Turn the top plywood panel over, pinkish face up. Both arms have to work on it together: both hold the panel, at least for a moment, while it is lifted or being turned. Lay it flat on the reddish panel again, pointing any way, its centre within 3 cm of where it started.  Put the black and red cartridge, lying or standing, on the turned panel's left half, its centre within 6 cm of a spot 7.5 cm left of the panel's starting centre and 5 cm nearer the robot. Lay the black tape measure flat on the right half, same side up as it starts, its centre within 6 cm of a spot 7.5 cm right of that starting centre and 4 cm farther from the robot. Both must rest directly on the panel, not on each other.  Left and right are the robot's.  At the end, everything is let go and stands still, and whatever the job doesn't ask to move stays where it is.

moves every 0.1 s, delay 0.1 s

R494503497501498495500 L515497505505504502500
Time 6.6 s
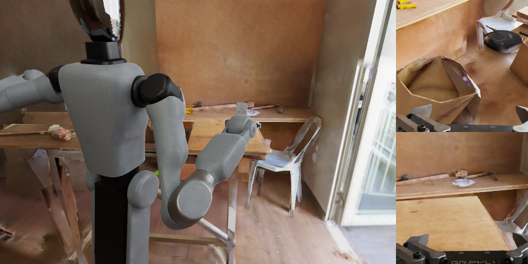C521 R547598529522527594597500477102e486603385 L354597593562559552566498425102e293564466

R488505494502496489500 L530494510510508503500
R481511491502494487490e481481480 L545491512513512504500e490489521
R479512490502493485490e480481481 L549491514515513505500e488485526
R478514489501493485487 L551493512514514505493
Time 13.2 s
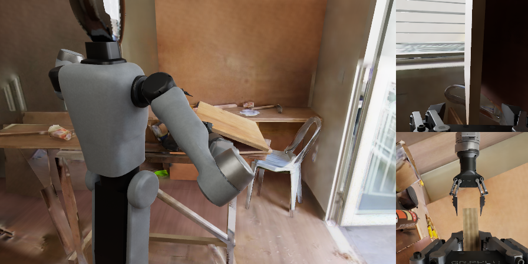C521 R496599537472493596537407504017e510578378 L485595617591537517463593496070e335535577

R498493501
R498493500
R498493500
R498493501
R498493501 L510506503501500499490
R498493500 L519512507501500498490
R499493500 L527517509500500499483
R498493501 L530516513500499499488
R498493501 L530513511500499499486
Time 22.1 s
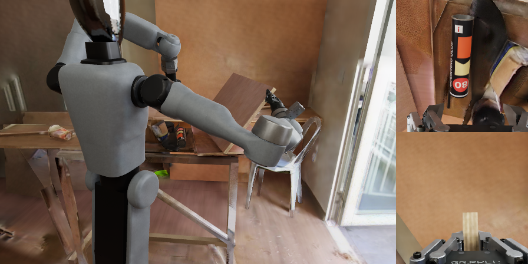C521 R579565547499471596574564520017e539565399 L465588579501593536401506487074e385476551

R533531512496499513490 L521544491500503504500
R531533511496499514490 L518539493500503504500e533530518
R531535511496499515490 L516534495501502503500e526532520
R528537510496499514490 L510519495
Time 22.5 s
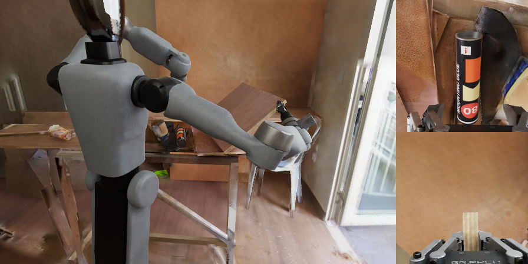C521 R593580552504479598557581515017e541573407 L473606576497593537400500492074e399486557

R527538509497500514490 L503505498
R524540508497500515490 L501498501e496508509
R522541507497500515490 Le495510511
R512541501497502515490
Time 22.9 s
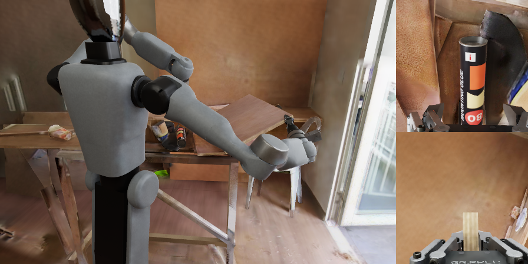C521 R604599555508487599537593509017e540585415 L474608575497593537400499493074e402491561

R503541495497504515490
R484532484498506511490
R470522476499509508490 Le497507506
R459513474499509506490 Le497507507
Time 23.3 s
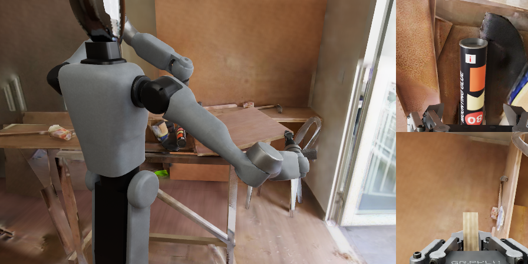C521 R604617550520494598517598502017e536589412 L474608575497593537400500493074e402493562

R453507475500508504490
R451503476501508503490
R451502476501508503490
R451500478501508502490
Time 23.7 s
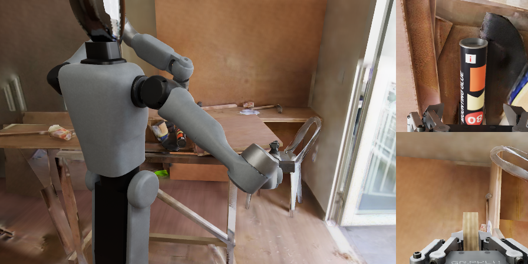C521 R588625537537498593509600498017e528583396 L474608575497593537400500493074e401494564

R452499479502508501490e469504474
R456497483502507501490e468509478
R461497485502507502490
R469496490502506501490 Le498505504
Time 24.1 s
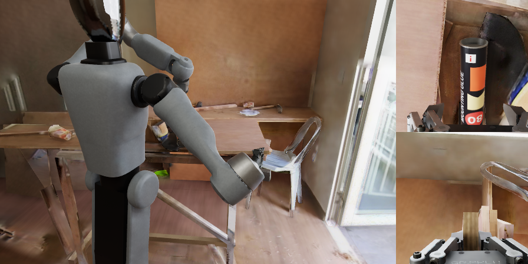C521 R572629527550500587505600497018e517584386 L474608575497593537400500492074e401495564

R474498493502505502490 Le498505504
R489503501503502503490
R502507507503499503490
R506502507
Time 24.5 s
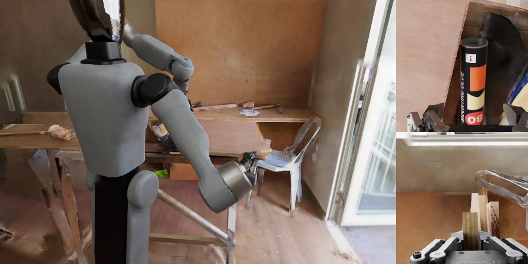C521 R564631524555501583500600499017e510587383 L474608575497593537400500492074e401496565

R503501503
hold
hold
R500500500500500500515 L498512508500500498500
R499499499500500500515 L496524515500500496500
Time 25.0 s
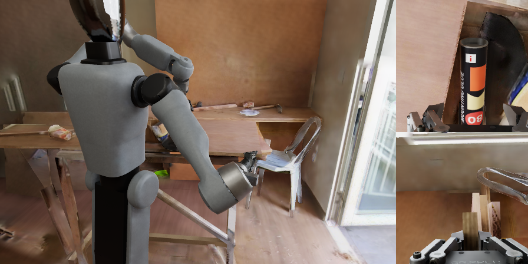C521 R565631525555500584499600500018e511588384 L475609575498593537400501493074e400496565

R499499499500500500513 L490535520500500496500
L490538521500501496500
R498499495 L491540519500501497495e488530521
R496499490 L494540517500501498495e492533519
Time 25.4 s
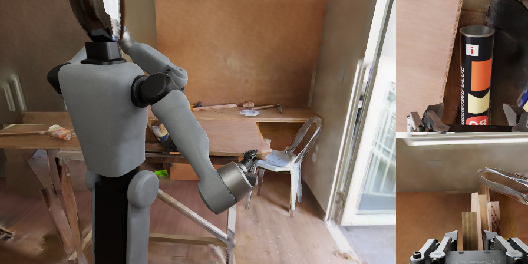C521 R565631524555501584499600500031e510588383 L472622585505592538401508493074e396504571

R493500483 L497536512
R491500479 L500530512
R490501476 L502523510
R490500476 L501520508
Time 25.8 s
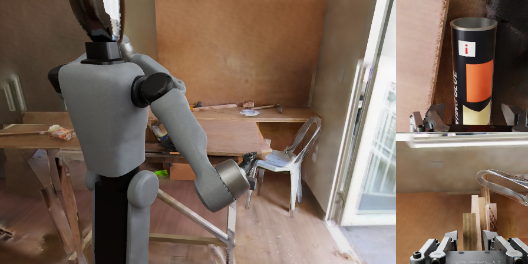C521 R562631517555500583499600500031e508583379 L472636590506593538401509494070e395514577

R490490479499499499513 L501510505500500500460e497515506
R490480483499499499513e488477484 L500503501500500500460e495511505
R494470491500499500525e490477486 L501500499499500499471
R498467495500500500519 L500500499500500500484
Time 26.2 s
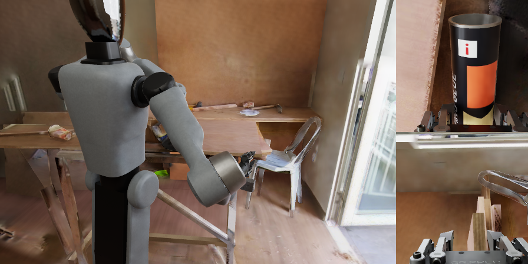C521 R559626508555501584499600500045e504575374 L472640592506593537401509494047e395519578

R499478499500499499511 L500500500500500500484
R498492501 L500500499500500500484
hold
R499500502
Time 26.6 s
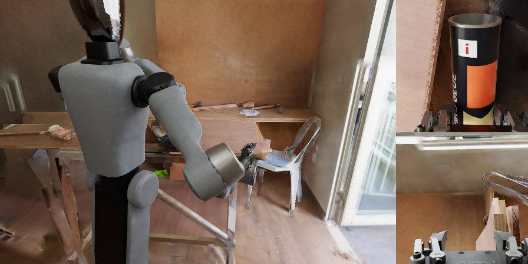C521 R559619507555501583499600500059e503570371 L472640592506593537401509493047e395519579

R500500502
R499500502
R499500502
R499499502
R499499502
R500500502
hold
hold
R499500502
R499500502
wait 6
L500483500
L500467500
L505451503
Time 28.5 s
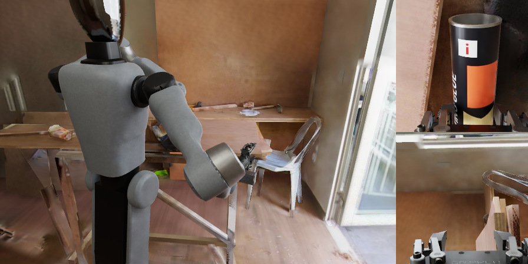C521 R559619508554501584500600500059e503570371 L471636590505593537401508493047e394517578

L504446503501501499490
L514453500501508500490e490483495
L523463497501513500490e498490496
L529481495501515500490
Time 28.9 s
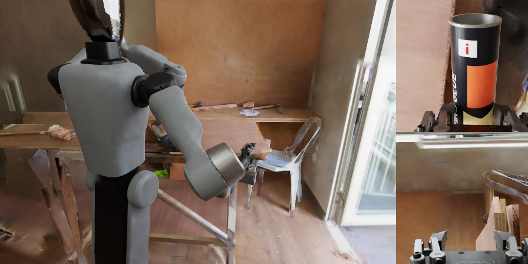C521 R559619508554501584500600500059e503570371 L474617590508593536400507502047e390508575

L531491496502516501490
L531498495501517501490
L531498496501517501490e511510501
L530497496501517501490e511513503
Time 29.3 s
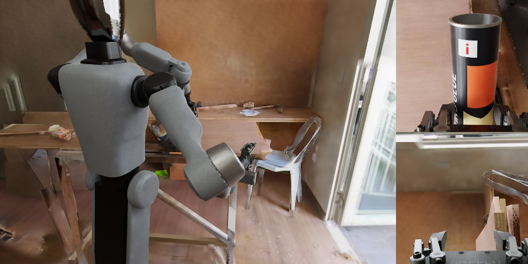C521 R559619508554501584500600500059e503570371 L487614586515593535404505527047e395507574

L531498494500517501490
L532497495501516501490
L531497496501516501490
L528502497501515500490e511517503
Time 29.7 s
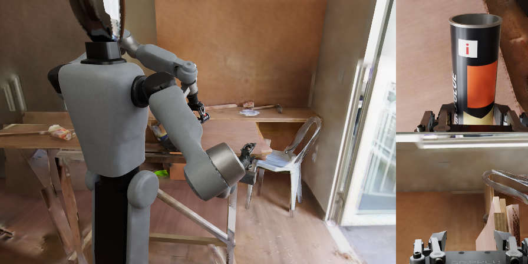C521 R559619508554501584500600500059e503570371 L499615582521593530415502552047e400511574

L525507498501513500490e510523505
L518517497500509501490
L514521500500505500490
L506523503
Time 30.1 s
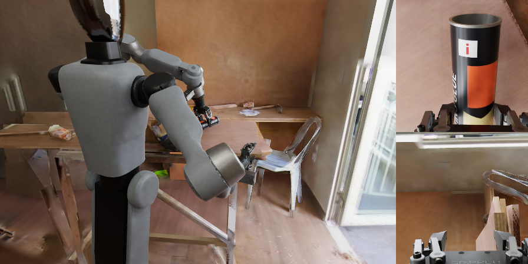C521 R559619508554501584500600500059e503570371 L508620580525593527425501566047e405518575

L501521504e500526508
L501511504e498520507
L501502502
L501499503
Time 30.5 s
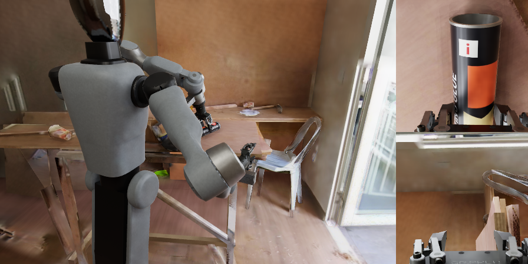C521 R559619508554501584500600500059e503570371 L508627580525593527426500567046e406525576

L501499503
L501499503
L501499503
L501499503
L501499503
L501499502
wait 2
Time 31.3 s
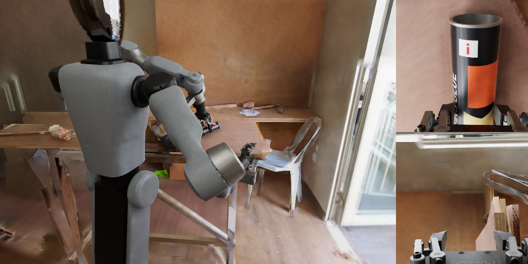C521 R559619508554501584500600500059e503570371 L508627581525593527426500567046e406525576

hold
L500499500500500500524
L500499500500500500524
L499500500500500500519
L498502500500500500506
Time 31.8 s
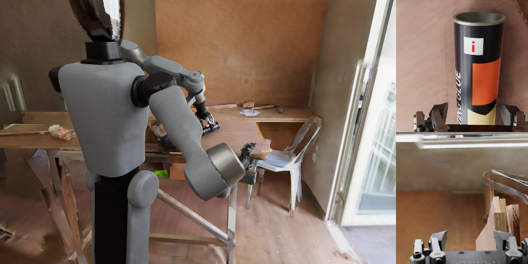C521 R559619508554501584500600500059e503570371 L509626581525593527426501567066e406525576

L498502500
L498502498
L498502498
L494486494500501501505
L490469490500501501505
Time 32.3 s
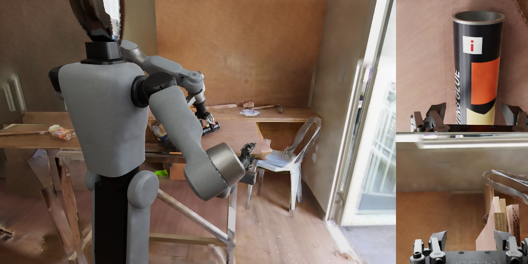C521 R559619508554501584500600500059e503570371 L508625581525593527426501567070e405524576

L483457492501498500510
L475457496501495500508e474482504
L466469511501491499509e468488506
L460482522502487499506
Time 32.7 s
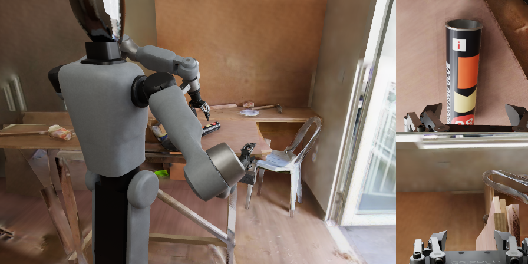C521 R559619508554501584500600500059e503570371 L500609580524593530422500562080e397517577

L454490529502485500507
L455491527502486500505
L454494530502485500507e469484498
L455498529502485499505e471482496
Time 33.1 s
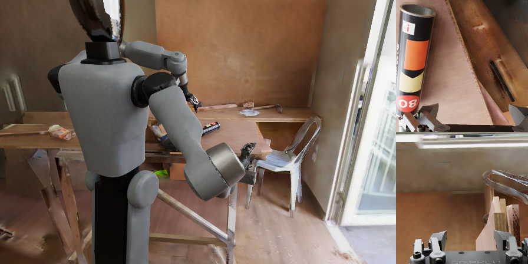C521 R559619508554501584500600500059e503570371 L482603592518591537410500543088e383513579

L455504532503485499507
L455511530502485500505
L455514529502485500507
L455513530502484500505e480495497
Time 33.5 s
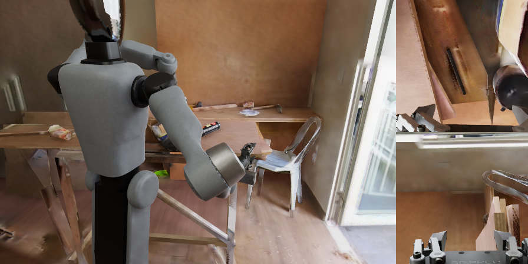C521 R559619508554501584500600500059e503570371 L464604606510589544402501521095e371509578

L459513525501486500506e484492496
L465510524502488500500
L480507512501494500500
L494503502
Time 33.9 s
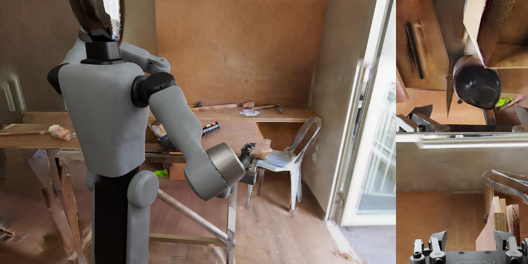C521 R559619508554501584500600500059e503570371 L449609616502588547400501502101e364509578

hold
hold
hold
L499511506
L498522512499500501500
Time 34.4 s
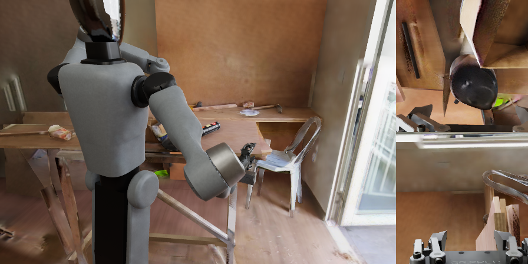C521 R559619508554501584500600500059e503570371 L448609617502588547400501503101e364509578

L494532516
L496533520
L495534519
L496533518
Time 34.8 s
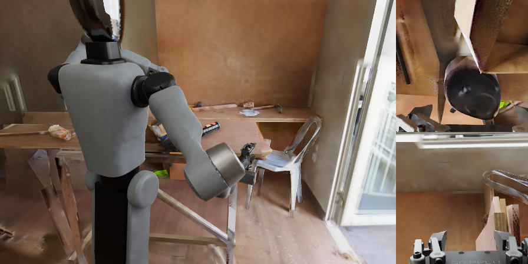C521 R559619508554501584500600500059e503570371 L447622623502589547400501503101e366515580

L498529516
L499526515
L499522513
L498520511
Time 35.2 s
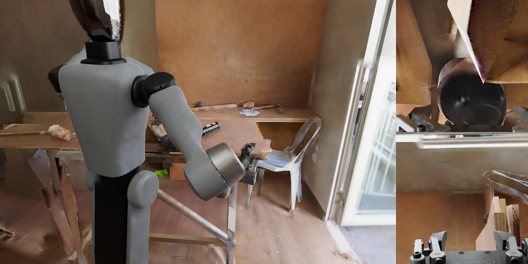C521 R559619508554501584500600500059e503570371 L446633629502589546400501503101e368521582

L499517510
L500515509
L500508505500500501469
L499503502499500501469
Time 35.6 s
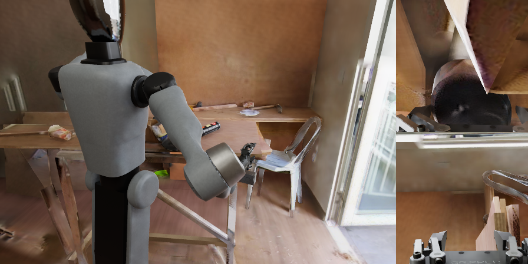C521 R559619508554501584500600500059e503570371 L446640633502589546400501502097e370525583

L499500501500499501477
L499500501500499500478
L499501501500500500478
hold
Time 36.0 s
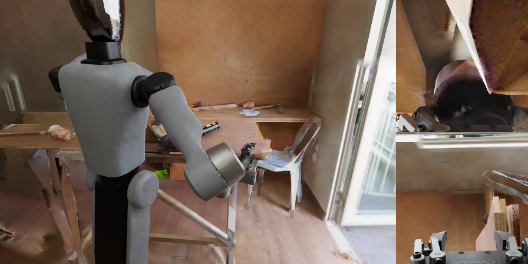C521 R559619508554501584500600500059e503570371 L447640633501589546400500502093e371524583

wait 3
L499483501
L499465501
L503448502
L505442500
L508442498501502499490
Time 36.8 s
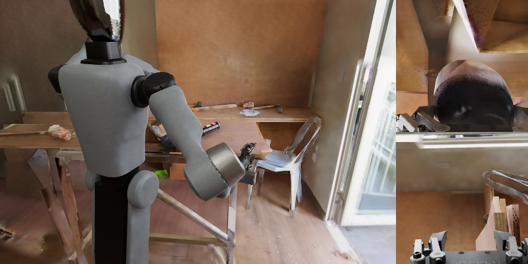C521 R559619508554501584500600500059e503570371 L445626633500589546400499502093e367518581

L511443496501504499490
L523459488502511498490
L534474483503516496490
L537489477503518497490
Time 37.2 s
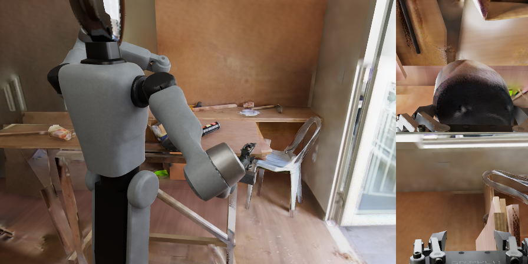C521 R559619508554501584500600500059e503570371 L452607631507588547401501513093e364510578

L537493478503519497490
L538495476503519497490
L537494477503518496490
L538494476503519496490
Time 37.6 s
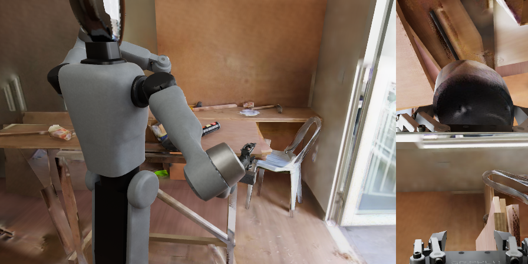C521 R559619508554501584500600500059e503570371 L467604622524585547408504539093e365509578

L537495477503518497490
L537496477502518497490
L537495478503518497490
L537495478503518497490
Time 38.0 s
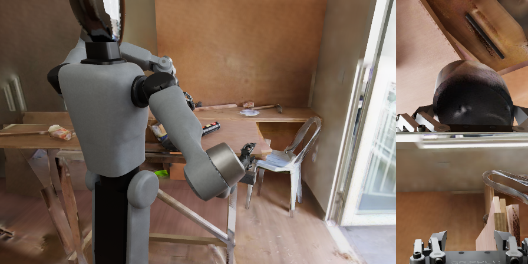C521 R559619508554501584500600500059e503570371 L482603613540582542422506563093e367509578

L539495476503519497490
L543496478503518496490
L547497479503517496490
L550499479502516497490
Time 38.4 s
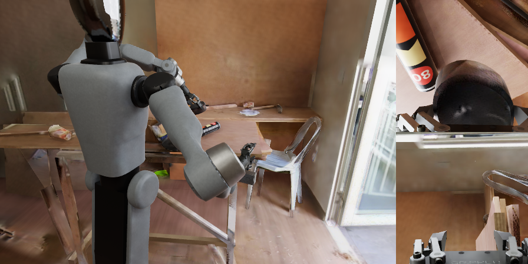C521 R559619508554501584500600500059e503570371 L499602603554578532443506582093e373511579

L552500480502515497490
L553500482503514497490
L552500482503514497490
L553499482502514496490e533518499
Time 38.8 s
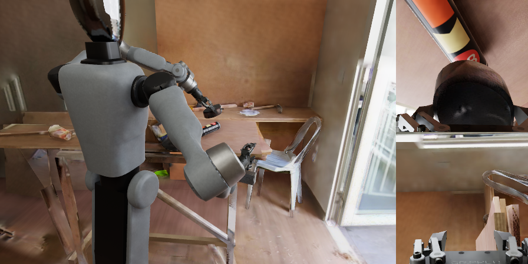C521 R559619508554501584500600500059e503570371 L520604594563575520465504593093e387514579

L553499483502514496490e534521498
L552503483502513496490
L552505483503513497490
L538519490502509498490
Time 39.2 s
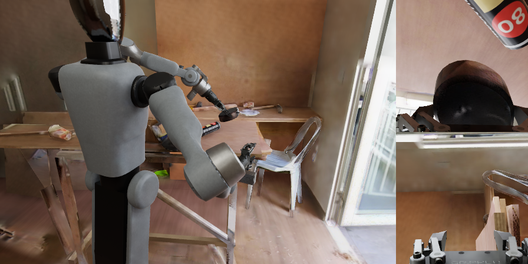C521 R559619508554501584500600500059e503570371 L541607584569572508487502599093e401522577

L524530498501504498490e520533499
L509535503e508535503
L505530499
L504522499
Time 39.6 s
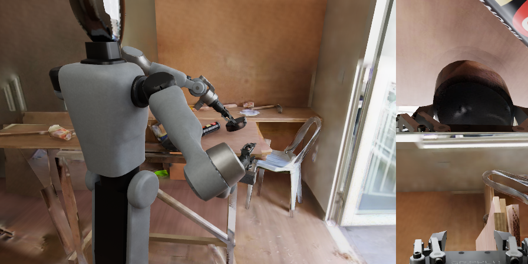C521 R559619508554501584500600500059e503570371 L549620582570571504493501600093e410533576

L503520500
L501511500
L499507500
L498504500
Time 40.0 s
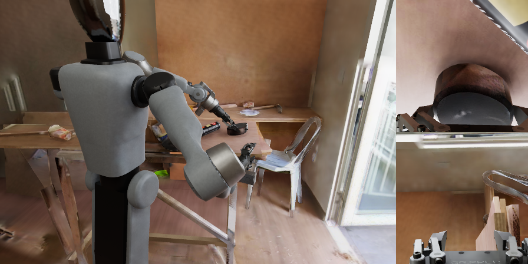C521 R559619508554501584500600500059e503570371 L550625582572570504493501600092e411537576

L498503500
L499503500
L499503500
L498503500
L498503501
L499503500500500501514
L499503500500500501510
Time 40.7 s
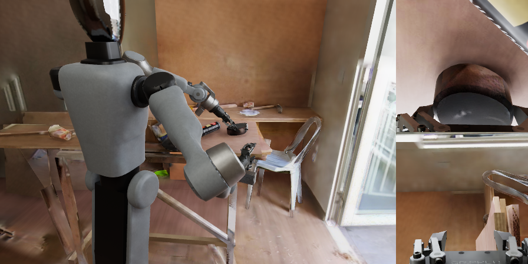C521 R559619508554501584500600500059e503570371 L550625582571570504493501600093e411537576

L499502501500500500508
hold
hold
hold
